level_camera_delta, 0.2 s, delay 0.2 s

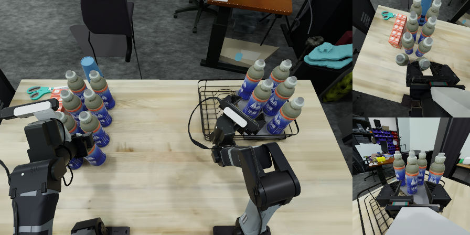R 298 672 447, 71 0 70, 70 -1 -71, 91. L -312 622 281, -15 74 65, 97 -1 24, 38. Camera 848, 1 86 50, 100 -1 0

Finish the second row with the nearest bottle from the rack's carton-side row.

R543503541501500499501 L498518505493499498462
